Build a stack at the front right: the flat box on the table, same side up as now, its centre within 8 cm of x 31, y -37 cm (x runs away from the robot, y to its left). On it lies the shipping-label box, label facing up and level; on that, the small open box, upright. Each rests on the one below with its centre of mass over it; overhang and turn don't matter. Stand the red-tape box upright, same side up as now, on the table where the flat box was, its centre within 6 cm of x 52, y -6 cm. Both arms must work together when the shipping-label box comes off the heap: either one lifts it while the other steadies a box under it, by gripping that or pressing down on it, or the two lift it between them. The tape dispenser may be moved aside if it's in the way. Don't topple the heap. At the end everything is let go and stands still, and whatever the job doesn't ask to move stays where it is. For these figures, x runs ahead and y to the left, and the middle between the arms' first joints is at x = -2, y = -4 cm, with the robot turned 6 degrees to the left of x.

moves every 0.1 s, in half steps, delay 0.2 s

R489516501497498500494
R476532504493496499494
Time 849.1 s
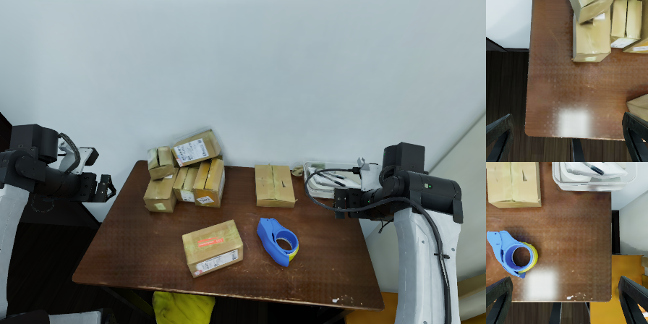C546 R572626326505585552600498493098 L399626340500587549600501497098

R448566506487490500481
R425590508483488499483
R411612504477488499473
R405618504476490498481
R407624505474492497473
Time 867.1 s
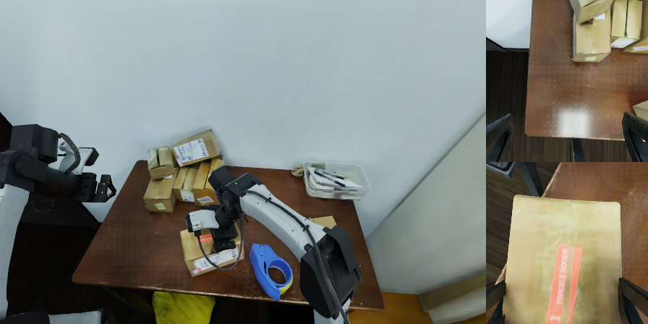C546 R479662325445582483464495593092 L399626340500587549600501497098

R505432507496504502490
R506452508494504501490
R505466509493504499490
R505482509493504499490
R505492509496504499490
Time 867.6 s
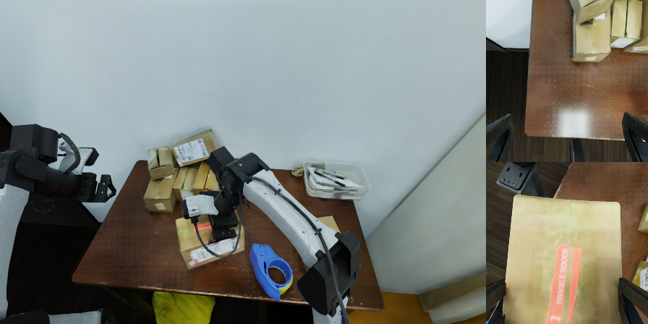C546 R480644325444581484464494593092 L399626340500587549600501497098

R506502508494504498490
R508508506494504498490
R506512508494504498490
R508512506494504498490
R508512506494504498490
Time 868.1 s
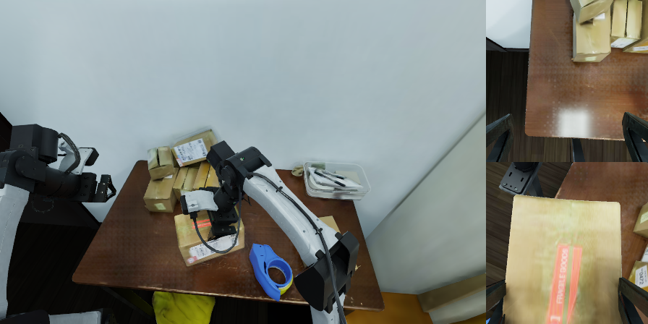C546 R480641325443581484465494593092 L399626340500587549600501497098

R508512506494504498490
R508512506494504498490
R508512506494504498490
R505512504494504498490
R502512501494502498490
R501510498
R501508498
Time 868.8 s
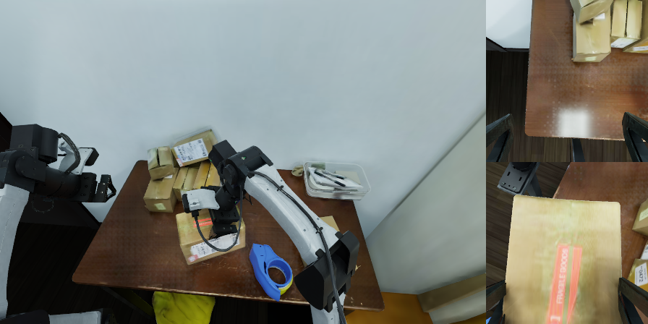C546 R480641326443581484466494594092 L399626340500587549600501497098

R501506498
R501506498
R501506498
R501506498
R501506498
R501506498
R501504498
R501502498
R503502500
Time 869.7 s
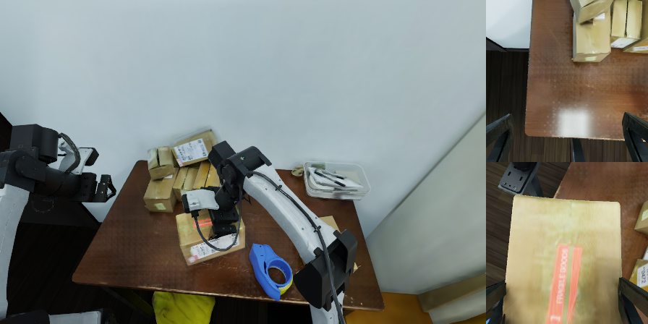C546 R480642326444581483466496594092 L399626340500587549600501497098

R501502498
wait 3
R509502505498506499490
R519502511498514499490
R546502526498532499490
R569496539500548500490
R598480551502566501490
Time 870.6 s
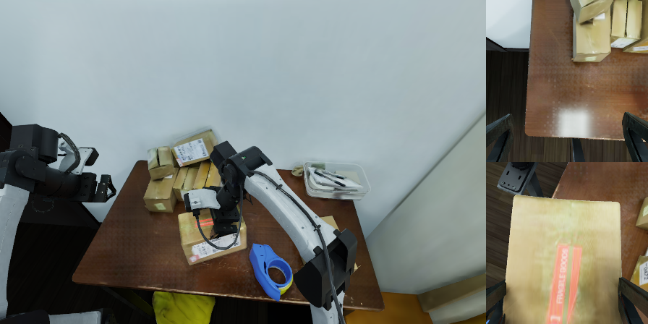C546 R482644328444581484469498595092 L399626340500587549600501497098

R612470560503580500490
R611478570501588498490
R603488576500590497490
R588500584497592497490
R576506593497594497490
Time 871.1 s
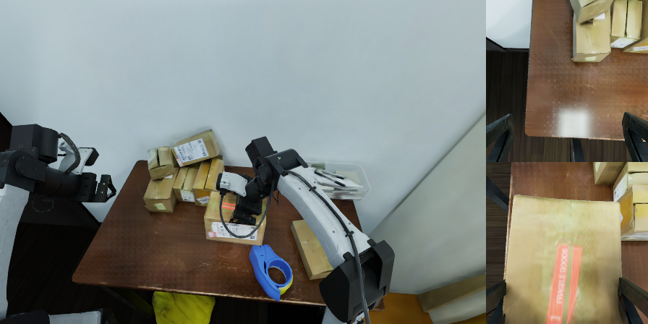C546 R500644340441580510514498599092 L399626340500587549600501497098

R560508603498596499490
R550514612497598497490
R538528623494600498490
R534530638496602499490
R531532641503598500490
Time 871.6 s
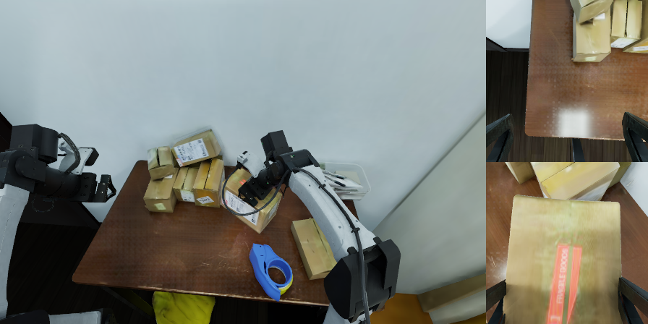C546 R509646358454580539565500576092 L399626340500587549600501497098

R529532639506596499490
R530552619507576498490
R532572602505560497490
R529582571507538495490
R522580558507524495490
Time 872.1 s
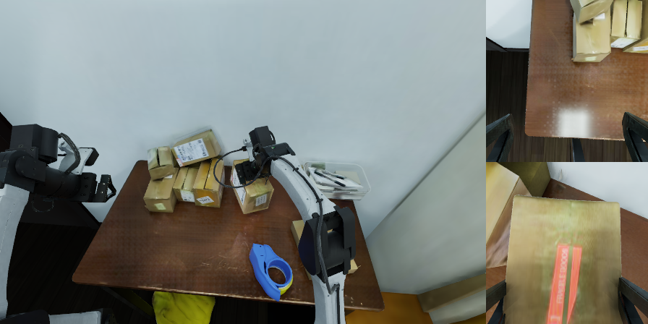C546 R510660383479582553594503533092 L399626340500587549600501497098

R524560533505516494490 L508502515505510504500
R524554515501510493490 L515506528508518506500
R520534507499508492490 L527512549511532512500
R520532501498508490490 L536520559513544516500
R520530498498508490514 L541524566514552517500
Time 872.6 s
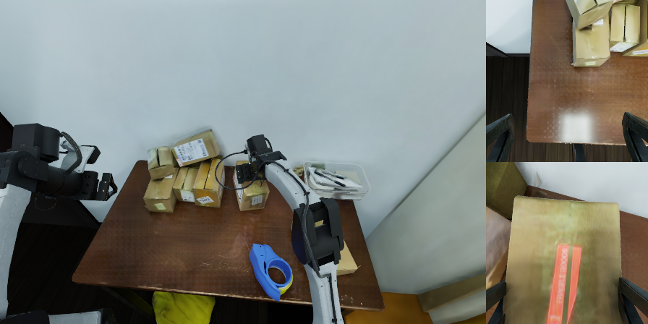C546 R510671392483580558597503524092 L400626343501585553600503493098

R520530498498508490507 L544528566513556519500
R520522498498508490506 L549526567513558519500
R517506501498506490500 L551526566515558520500
R516478503499506492500 L551526566515558520500
R512454510504506493500 L551526564515558520500
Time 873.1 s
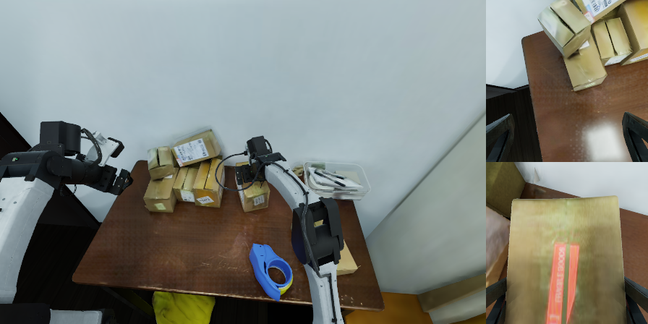C546 R510673392484580557597503523097 L406628359508578562592518466098

R510410513514506496500 L553526565515560520500
R510382513521506500500 L554526563515560520500
R510366498523508501500 L555526565517562520500
R508346484525508505500 L556520567517562520500
R495346472523512516489 L557514566520562520500
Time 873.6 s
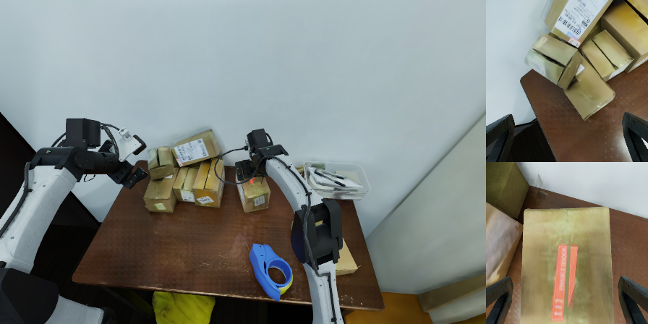C546 R511665391484582556597503523097 L415632375520573566573534441098

R479352469522514526489 L559504570523562519500
R455388470515518541478 L557494572527562517500
R429422469508518553483 L557492572529562519500
R403450466500520568470 L560498571529560519500
R393468460491522576478 L563502574529560519500
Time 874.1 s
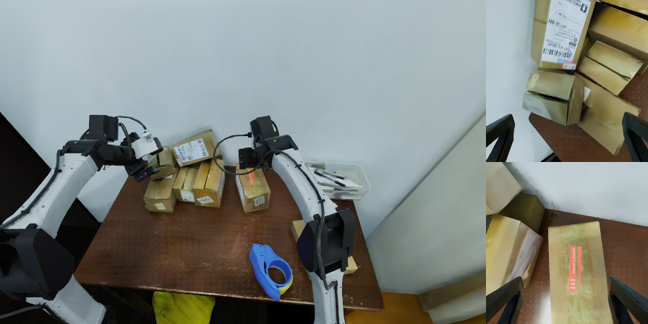C546 R508646388477574563597515517075 L423638389533570563545548424098

R385470453486524585467 L563512568527550512500
R382466451485524589476 L562520563525538508500
R386478452481526588471 L557526547520524504500
R392494454475526583481 L554528538516514500500
R423528467472522558486 L545532527510508498500
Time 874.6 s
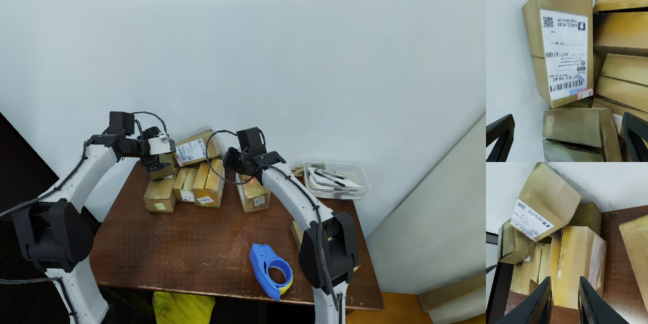C546 R485644384451556567579561506020 L433642404544565562517562424098

R451552480470518535495 L537548518
R478548495479514516500 L525550513497502497500
R490550502485510506500 L521540510
R493544499490506499500 L515528504
R494528498496504499500 L512522502
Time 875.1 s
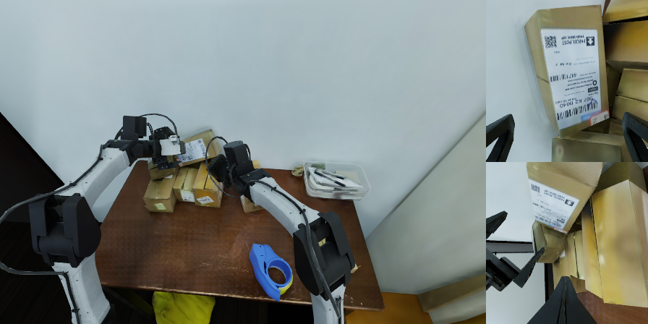C546 R471648380442548565555583489000 L440645409547559566514569429098

R494516498 L510520501
R495512496 L510520501
R495514496 L510520501
R495514496 L510520501
R495514496 L510520501
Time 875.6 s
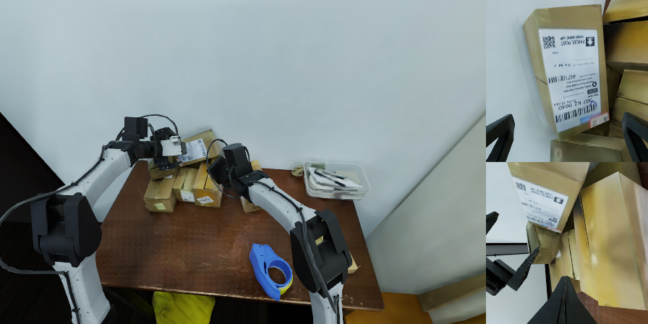C546 R471650381442549565554583486000 L441646410547558566514569429098

R495514496 L510520501
R495514496 L510520501
R495514496 L507518501
R495514496 L504512501
R497512497 L502504501
R500506500
R503504503
R505504504
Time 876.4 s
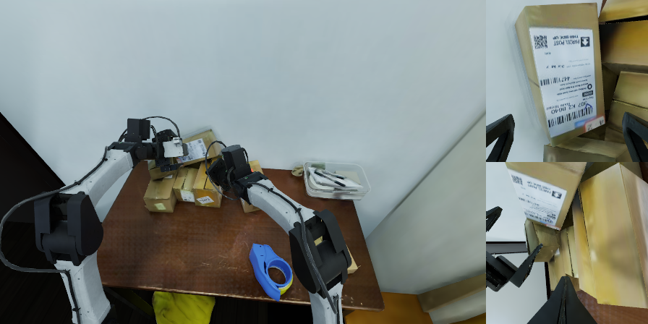C546 R470652380441550564555583486000 L442648410547560565514567428098

R505502504
R505502504
R505502504
R505502504
R505502504
R503502503
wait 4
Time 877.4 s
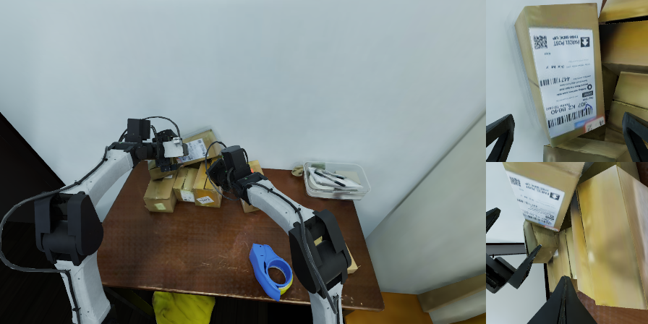C546 R470652380442550565555582485000 L442648410547559565515567428098

R499512502497500497500
R497524503
R496544505493500496500
R496556505490500494500
R497554503490500494500 L504502501
R499546502491500495500 L505506504503498500500
R499532502493500496500 L511512509506496499500
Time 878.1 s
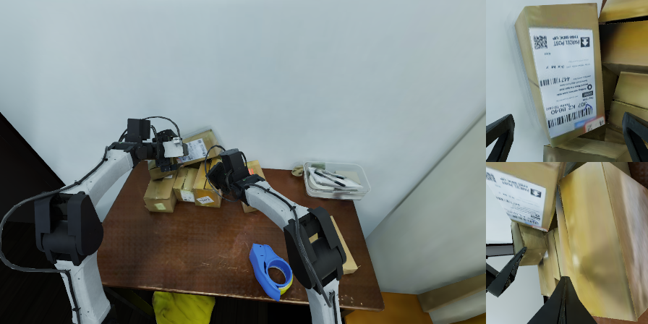C546 R470660381444554563557580482000 L442648410547559565515567428098

R499526502495500496500 L514524509507494498500
R500524500 L518528510505494497500
R500524500 L518532510505492497500
R500526500495500496500 L517530511505492497500
R500524500495500496500 L514534512505492497500
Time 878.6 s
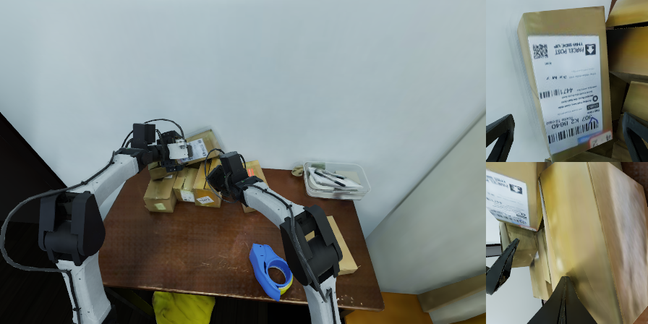C546 R470663381445556562558579480000 L445650413547553570517573433098

R500524500495500496500 L509532508503494497500
R500524500495500496500 L506526505501494498500
R500524500495498496500 L500518503
R500524500495498496500 L497510500
R500524500 L496506499
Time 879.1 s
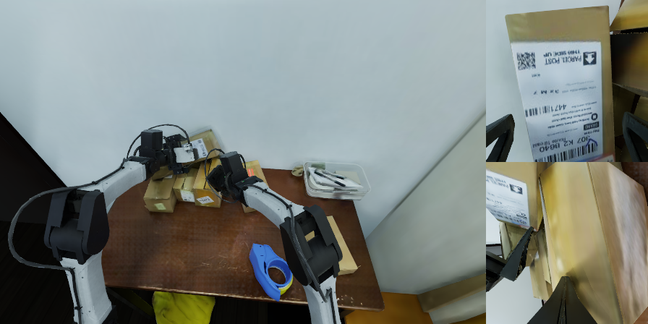C546 R470663381445556562558579480000 L449654415547548574520576438098

R500524500 L496506499
R500524500 L496506499
R500524500 L496506499
R500524500495498496500 L496506499
R500522500 L497506497
R501522498 L497504497
R501522498
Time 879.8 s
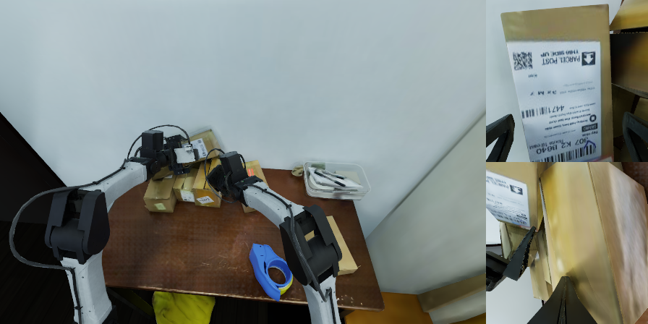C546 R470663381445556562558579480000 L449655415546548574521576438098

R500522497
R501522496
R503522497
R503522497 L499496502
R501522496
R502528494494500498500
R504536493493500496500 L500498503503498500500
R504542493491500495500 L502500504507496498500
R505548491490500494500 L503506503510496498500
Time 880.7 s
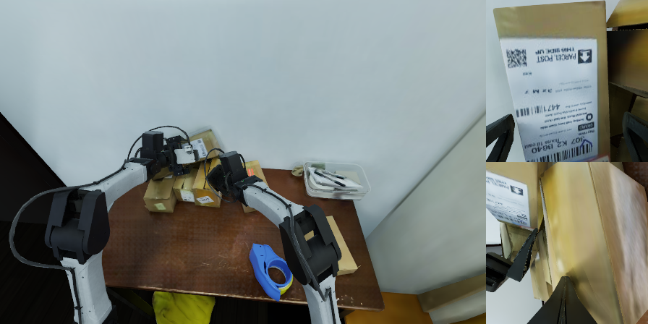C546 R469663382445556562558579481000 L448656415546549575521576438098

R505548491490500494500 L506516499509494495500
R505548491491500495500 L506516499511494496500
R505548491491500495500 L504514498507494495500
R505548491490500494500 L501510498504496498500
R506548490490500494500 L500506500
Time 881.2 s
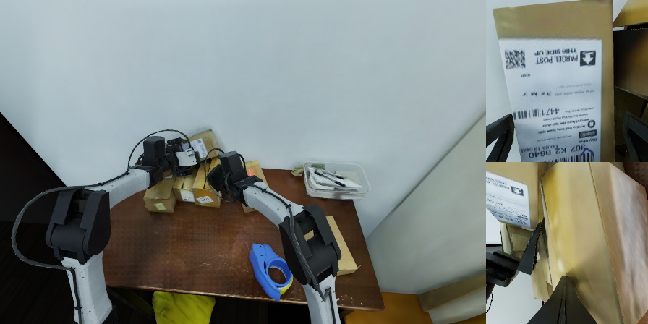C546 R469663382444555562558579481000 L449657416544540580524581446098

R506548490490500494500
R506548490490500494500 L503504503501498498500
R506548490490500494500 L505506507504498498500
R506548490490500494500 L508510512504496498500
R506548490490500494500 L510518513504494498500
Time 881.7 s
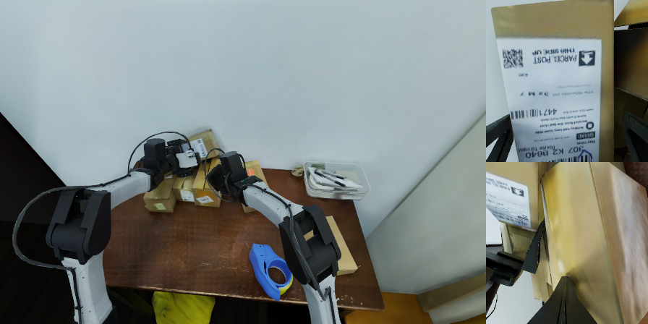C546 R469663382444555562558579481000 L449657416544537582526582449098

R506548490490500494500 L507520514504494498500
R506548490490500494500 L505516512504494498500
R506548490490500494500 L502514507
R506548490490500494500 L500514503
R506548490490500494500 L502510501
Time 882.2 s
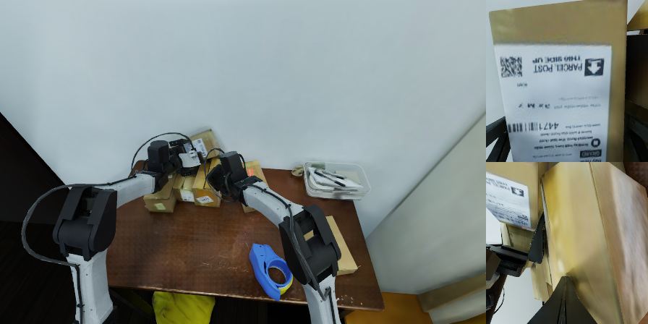C546 R469663382444555562558579481000 L450657418542532585529584454098

R506548490490500494500 L502510501
R506548490490500494500 L502510501497500500460
R506548490490500494500 L503510500497500500460
R506548490490500494500 L503510500497500500460
R506548490490500494500 L503510500497500500460
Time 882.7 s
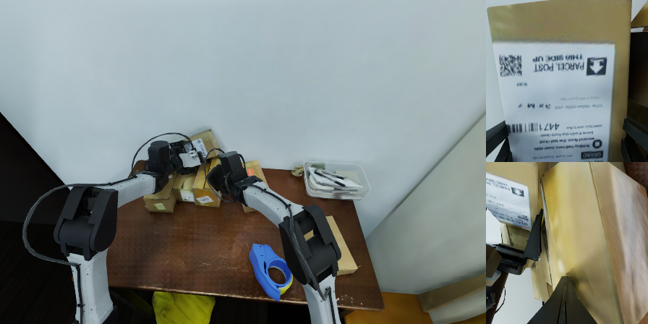C546 R469663382444555562558579481000 L450657419541531586530584455086

R506548490490500494500 L503510500497500500460
R506548490490500494500 L504506498
R506548490490500494500 L504500495
R506548490490500494500 L506484492
R506548490490500494500 L507470488
R506548490490500494500 L510448482
